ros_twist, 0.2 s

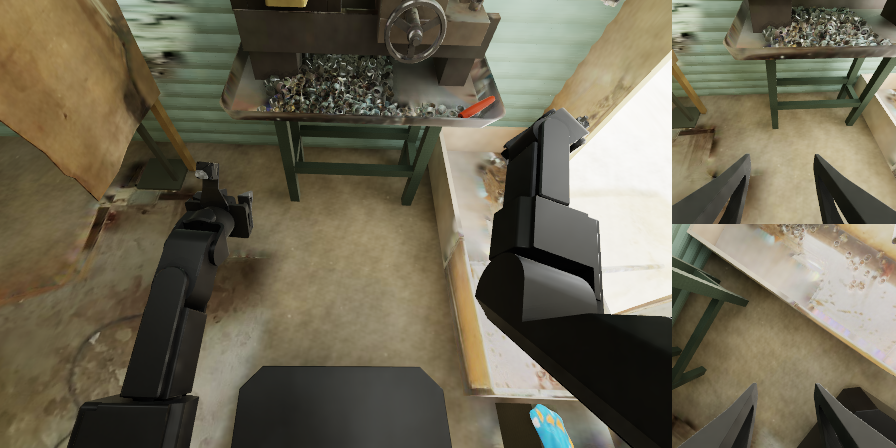R 656 -381 78, 32 -20 -92, -83 -53 -17, 44. L 556 216 112, 89 -8 -44, -9 -100 0, 48. Base. Camera 218 27 586, 50 -1 -86, 0 -100 1

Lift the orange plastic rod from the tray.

right_twist: {linear: {x: 0.000, y: 0.000, z: 0.000}, angular: {x: 0.00, y: 0.00, z: 0.00}}
right_gripper: {position: 0.044}
left_twist: {linear: {x: 0.000, y: 0.000, z: 0.000}, angular: {x: 0.00, y: 0.00, z: 0.00}}
left_gripper: {position: 0.048}
cmd_vel: {linear: {x: 0.050, y: 0.004}, angular: {z: 0.00}}
